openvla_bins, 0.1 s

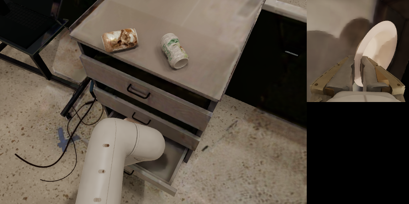R -139 201 1234, 18 -18 97, 21 -95 -22, 2. Camera 1330, 0 -50 -86

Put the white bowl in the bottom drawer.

129 127 131 128 128 128 1
